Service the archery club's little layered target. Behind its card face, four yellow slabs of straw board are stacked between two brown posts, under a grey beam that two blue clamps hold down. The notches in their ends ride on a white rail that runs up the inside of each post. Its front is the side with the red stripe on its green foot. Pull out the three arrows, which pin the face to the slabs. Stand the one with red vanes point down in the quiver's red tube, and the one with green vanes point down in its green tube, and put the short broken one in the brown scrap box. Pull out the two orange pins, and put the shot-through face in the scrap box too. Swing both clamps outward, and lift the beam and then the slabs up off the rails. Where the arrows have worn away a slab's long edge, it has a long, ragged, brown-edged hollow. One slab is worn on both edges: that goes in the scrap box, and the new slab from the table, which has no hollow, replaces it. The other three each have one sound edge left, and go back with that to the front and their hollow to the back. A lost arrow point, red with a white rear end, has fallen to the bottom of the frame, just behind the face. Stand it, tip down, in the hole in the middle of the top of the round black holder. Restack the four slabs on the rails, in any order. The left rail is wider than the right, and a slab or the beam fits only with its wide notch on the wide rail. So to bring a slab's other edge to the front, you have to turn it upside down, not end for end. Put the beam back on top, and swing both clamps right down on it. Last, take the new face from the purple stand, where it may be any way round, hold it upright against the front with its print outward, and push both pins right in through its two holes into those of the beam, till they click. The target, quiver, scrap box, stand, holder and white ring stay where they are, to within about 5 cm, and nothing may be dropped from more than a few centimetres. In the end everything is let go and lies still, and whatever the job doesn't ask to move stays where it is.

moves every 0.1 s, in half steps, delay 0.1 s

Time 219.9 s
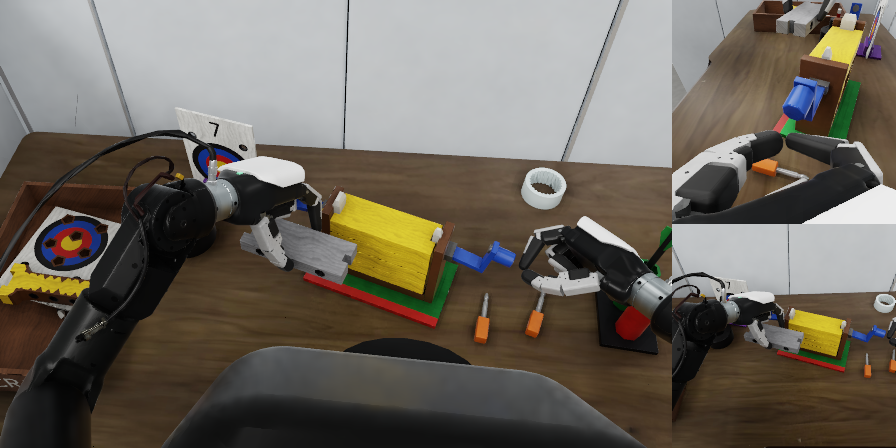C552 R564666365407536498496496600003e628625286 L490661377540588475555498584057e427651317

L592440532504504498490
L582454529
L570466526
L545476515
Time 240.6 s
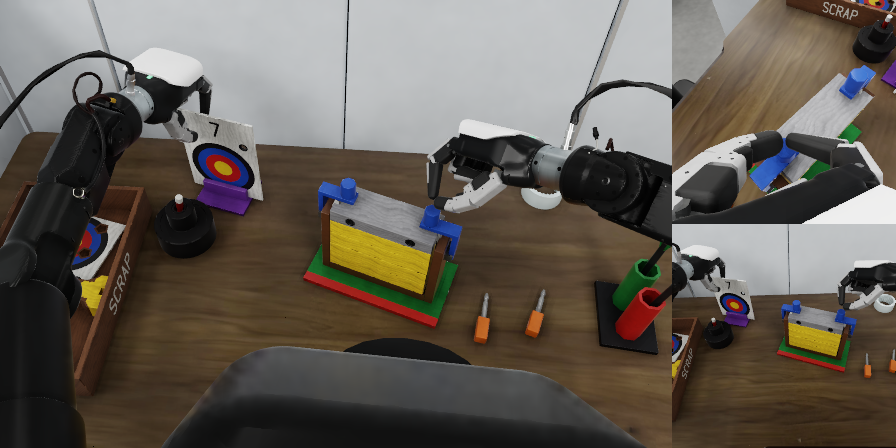C552 R533645378430566472461497592003e608598315 L446658430520596519536475590030e426622331

hold
hold
hold
L500500500500500502467
L500500500500500502467
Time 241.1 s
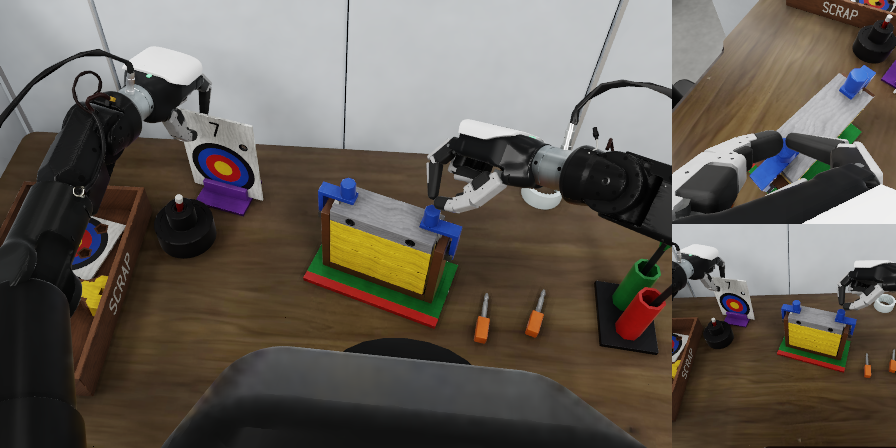C552 R533645378430566472461497592003e608598315 L446657430520596519536475590021e426622331

L500500500500500500491
hold
hold
hold
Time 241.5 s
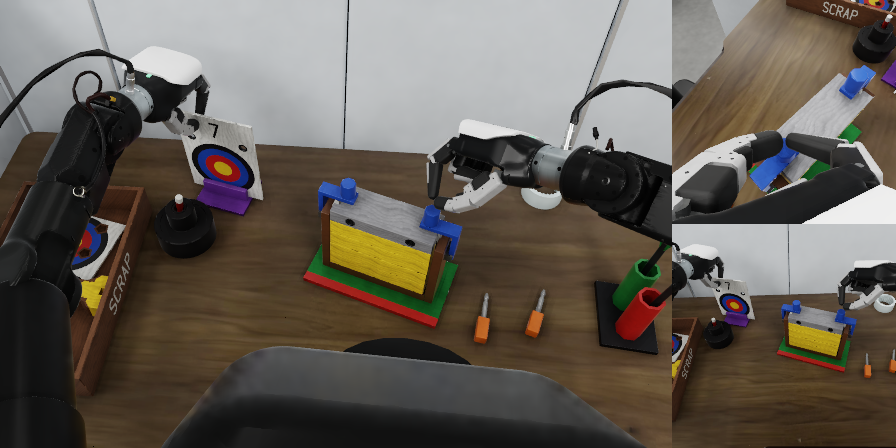C552 R533645378430566472461497592003e609598315 L446657430520596519535475590004e426621331

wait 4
R503494476510488503534 L500478500
R507488453519476509534 L500456500
R512492437523470509519 L505444490502506500500
R516500435523472509505 L511442479504514500500
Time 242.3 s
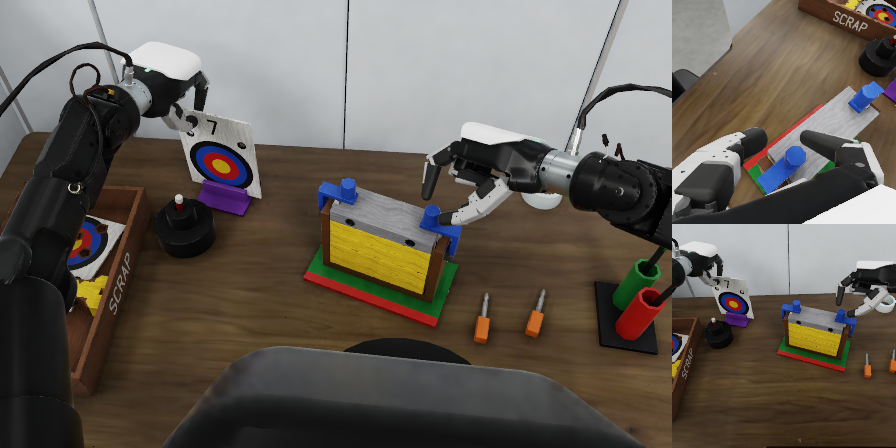C552 R534643373431566471452488587028e612599313 L446654430519596518536476590004e425620331

R514502431528470504500 L519458457506526502500
R516506427532468502500 L524474438508534504500
R515510425538468498500e539538452 L528490426510538507500
R518516427544470493500e539542450 L527496422513538511500e433498460
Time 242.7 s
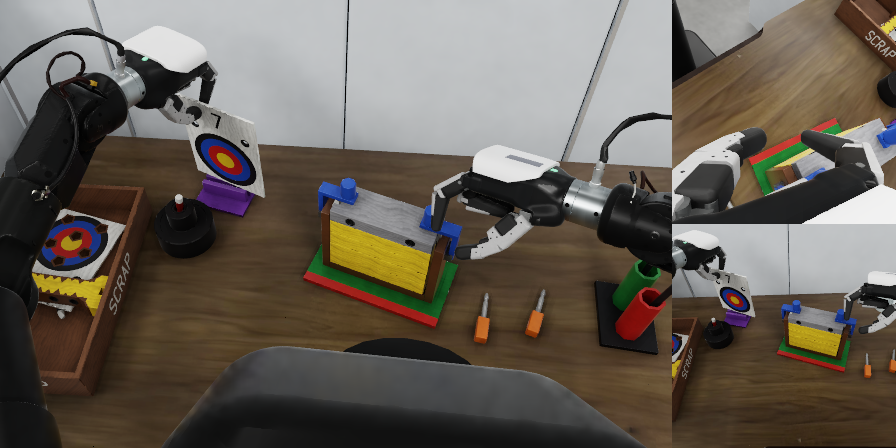C552 R536643362436571471436472572029e617601307 L450645424521596520549472582004e418619328

R516522433548472493500 L535500418517540517500e433492458
R516526437550472491500 L537504414522542525500
R517532445551472487500 L547508413530542530500
R517534453551474485500 L553514413534540534500
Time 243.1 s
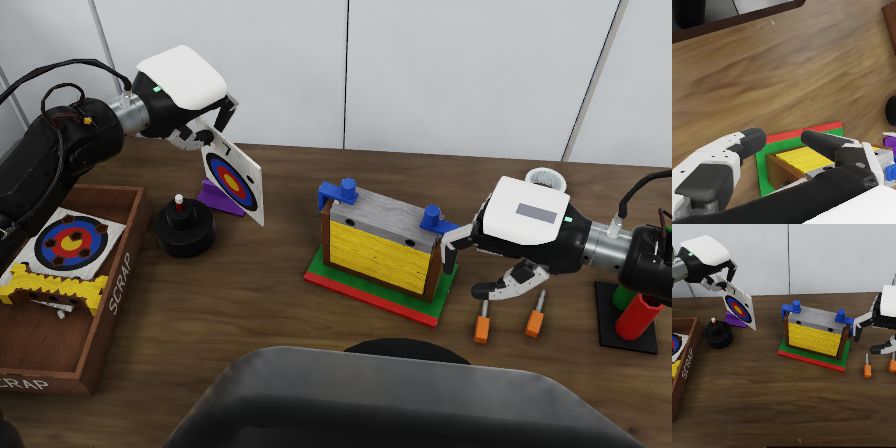C552 R540649349449585489419457539029e624608298 L458643408515595529575470560004e405619320

R518538463551476483500 L563520420538532536500e468494474
R518540471551478481500 L570522428542526537500e481496483
R519544485551484479500e509504481 L584524433544510535500
R518548495553488479500e507504486 L600522436546498529500
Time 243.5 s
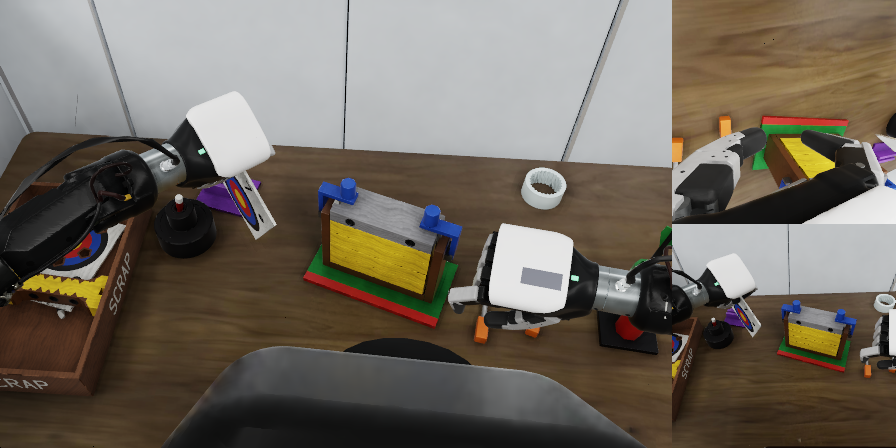C552 R544657343462591515408461507029e627611292 L469645396496584554590480538004e401620316

R518556503555492477500 L610516435525476509500
R515558509555496477500 L618514431503462490500
R515562517553504479500 L603500440484460473500e626600536
R513564521549510481500 L593488446471468460500e622588523
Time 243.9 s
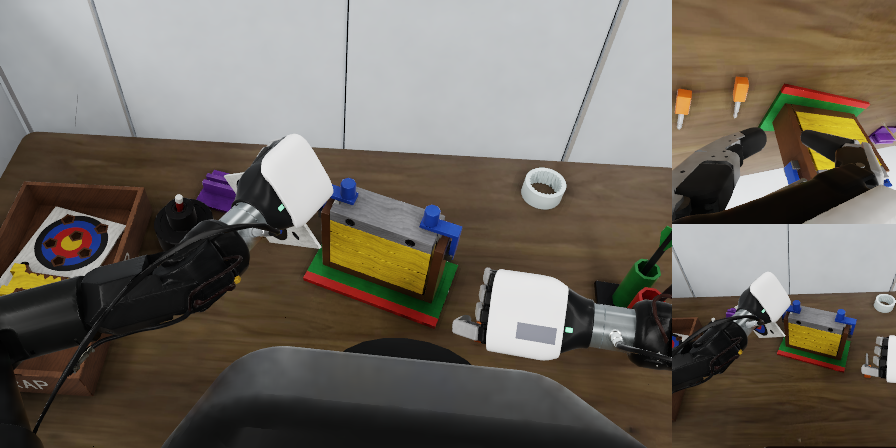C552 R549667346477583551403480489029e628615290 L484647386475575561581481556004e413631321

R513564523543516483500 L568482464467476450500
R513562523539518486500 L549484475467482448500
R514554525533522490500 L533494486469486454500e557556486
R516552525530524492500e484592465 L529504490471488458500e559566476
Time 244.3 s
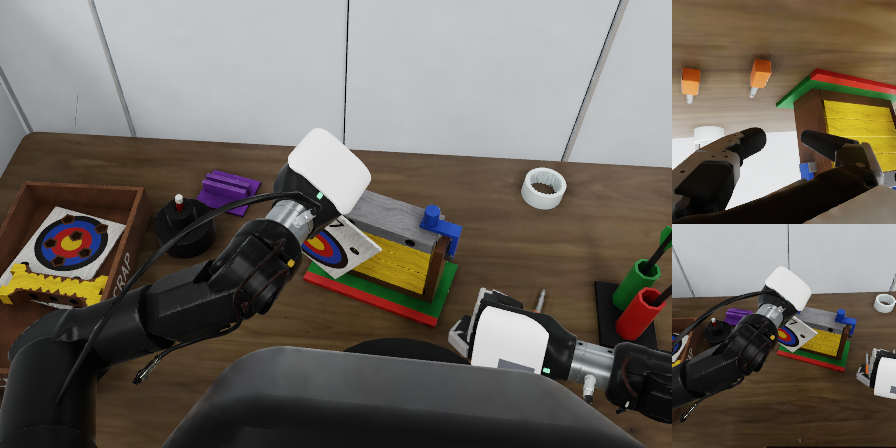C552 R551676351490566574400494492029e627624288 L495646380490590543566474570004e429641324

R517548523528526494500e479600455 L534522494471488460500
R521548523526530498500 L534534498472488464500
R515534513514520501500 L541538508472484470500e575552475
R506516502502510504500 L547540513472482474500e593548476
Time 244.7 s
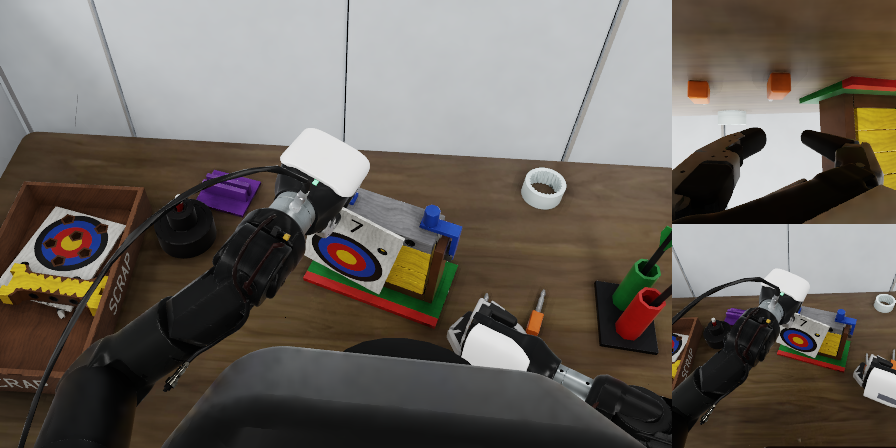C552 R554686356507548587400501508029e623640282 L500649379512596526551472582004e440652320

Re495522478 L536528506481488483500
R504492506e497520480 L518514499492496493500
R502498500 L504502500
hold
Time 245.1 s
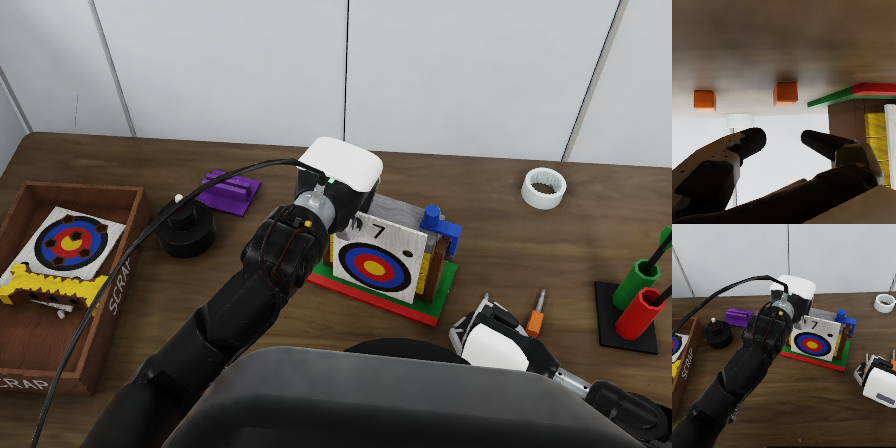C552 R556687357510548587401500512029e622644279 L507654380520597516544476587004e450657318

hold
hold
hold
hold
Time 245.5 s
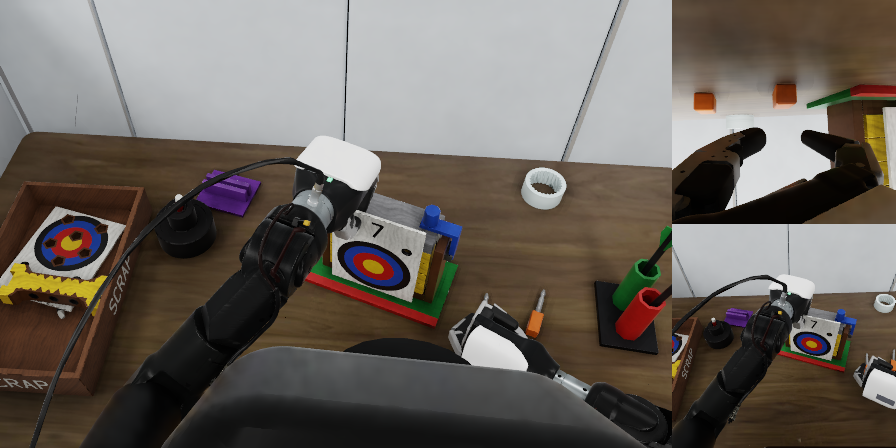C552 R555687356510548587401500512029e622645279 L506654380520597517543476587004e450657318

hold
hold
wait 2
R498514500 L502500504
R498526500 L502500508498502498500
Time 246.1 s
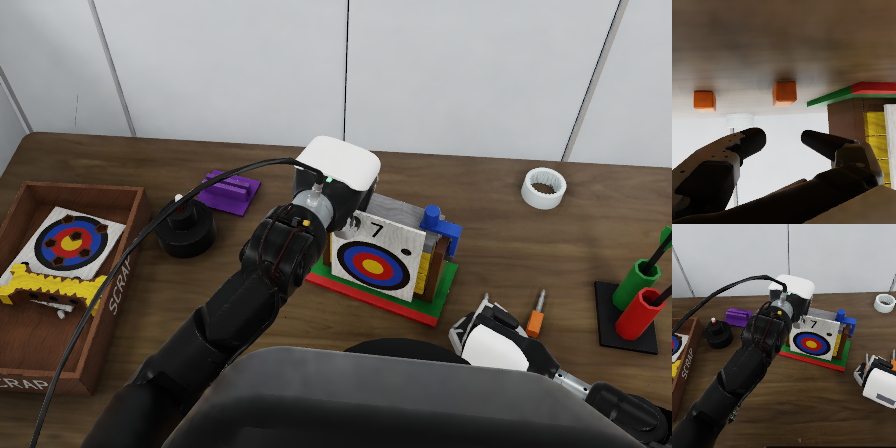C552 R555687357510548587401499511029e622645279 L506654380520597517543476587004e451657318

R500530502 L502498508
R502526502e484538473 L504498506e535516488
R502518502e484540469 L504496504e545520483
R504520500 L510500501
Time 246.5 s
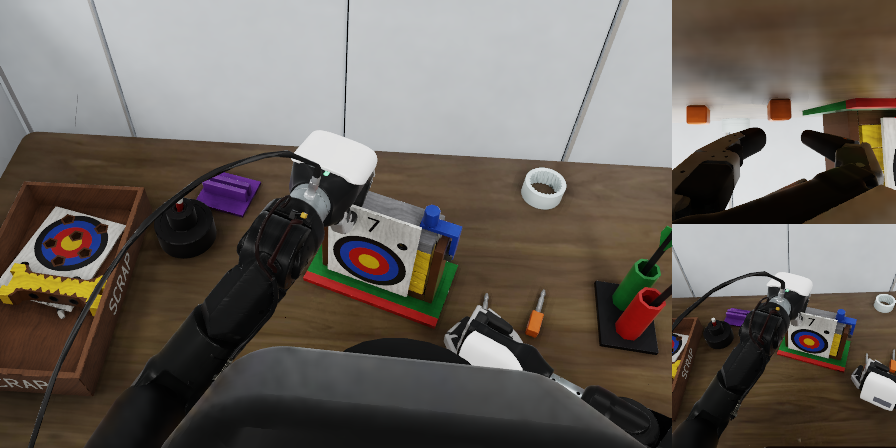C552 R554690357509547588400500510029e620648278 L505654382519597517543476587004e452658318

R506518500 L508504502
R504518500 L504502506
R504518502e485530477 L504498506498502500500e528506494
R504514502e482532475 L506498504e530506492
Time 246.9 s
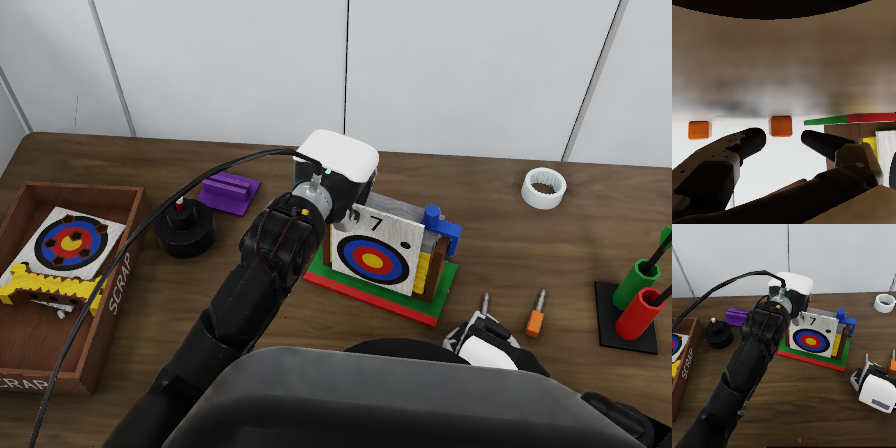C552 R554693356509548587401500511029e618653275 L506654383520597516543477587004e456659316

R506512500 L508498500
R506506500 L506500498
R504504502
hold
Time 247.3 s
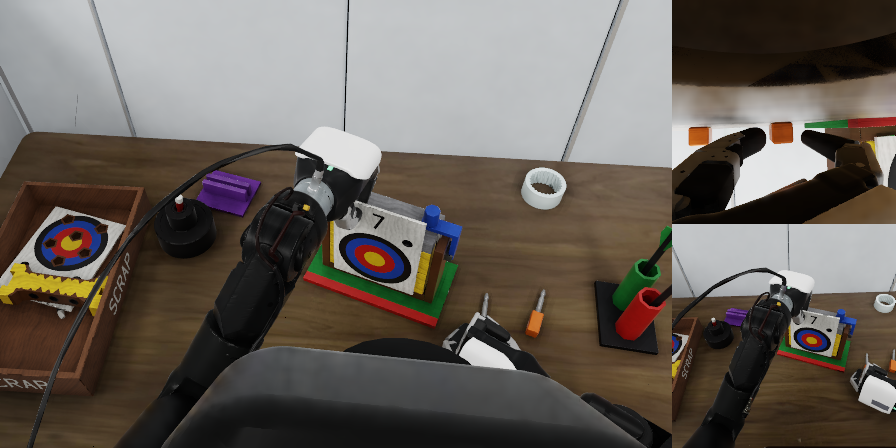C552 R554695356509547588401499511029e616657271 L507654384521597515544477587004e459660315

hold
hold
hold
hold
R500498500502500500473 L500502500
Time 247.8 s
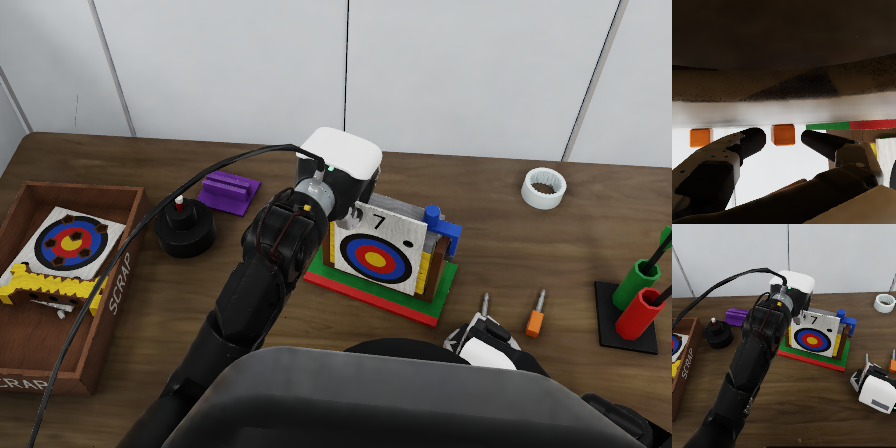C552 R555695357510548587401499511029e616657271 L507654383521597515544477587004e460660315

R500498500502500500473 L502506500
R500500500500500500490 L502504500
R500500500500500500495
R500498500500500500495e496506492
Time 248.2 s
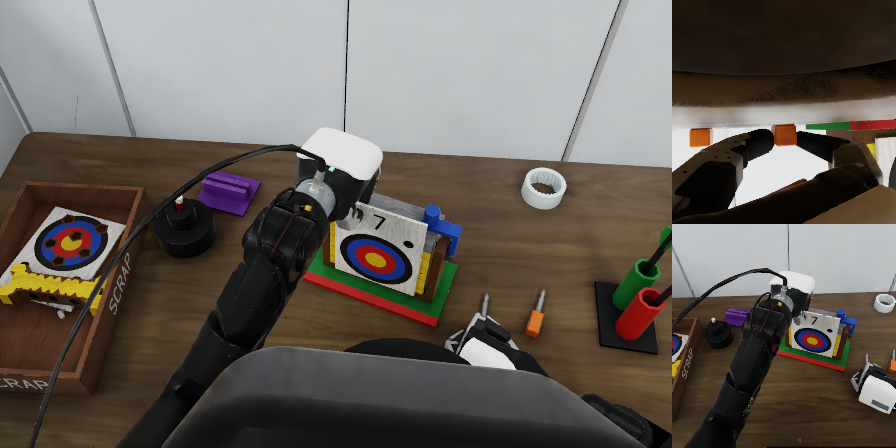C552 R555695357510547588401500511016e616657271 L507654383521597515544477587004e460660315

R500498500500500500495e496506492
hold
hold
hold
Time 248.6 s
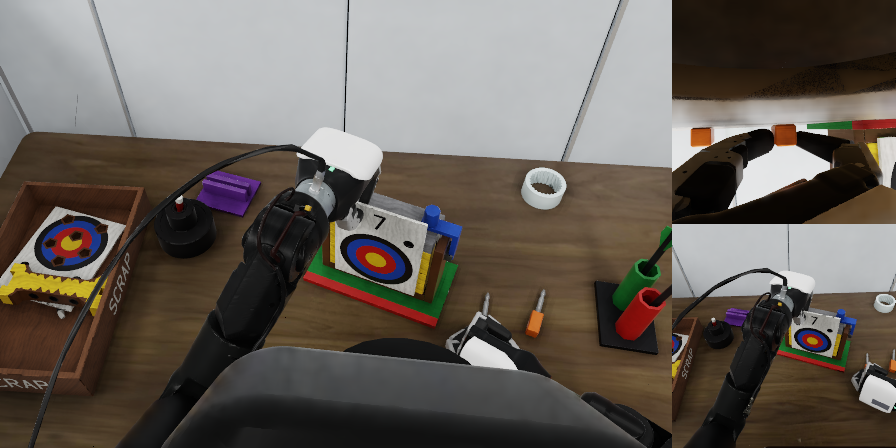C552 R555695357510547587401499512016e616657271 L507654384521597515544477587004e460660315

R496474498
R492448496500502500490
R463426486498508504490
R441420480498512506490
R412424467496506508490
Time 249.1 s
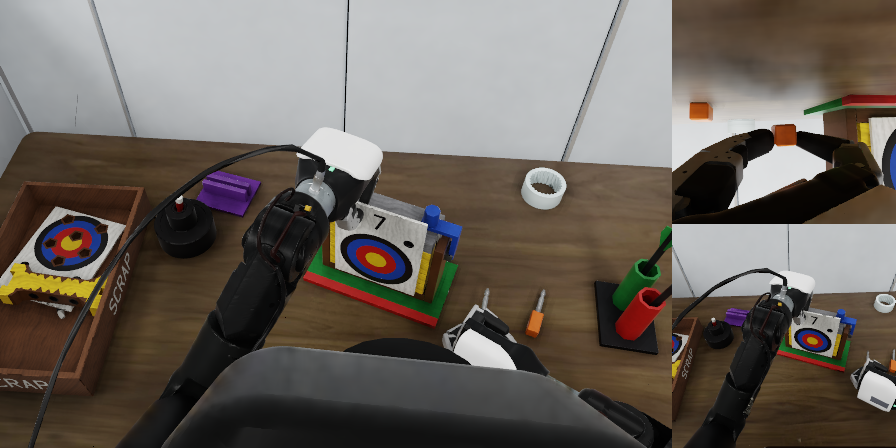C552 R552687355514549586401500516016e616656271 L507654384521597515544477587004e460660315

R400428462496504508490
R394428474500504506490
R389430483502502506490
R396432498506500502490
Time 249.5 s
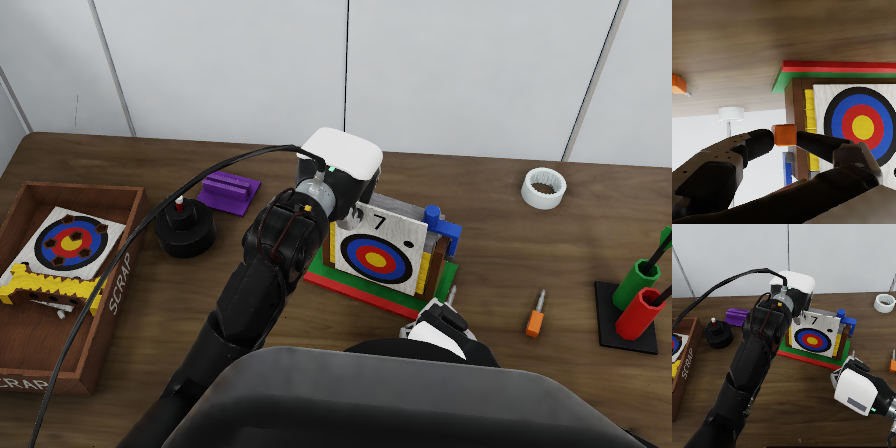C552 R535675350517552584402498522016e609661277 L507654384521597515544477587004e460660315

R402432510510500499490e424506601
R429440516510504495490e440484600
R451448515509504491490
R477464515508502496490
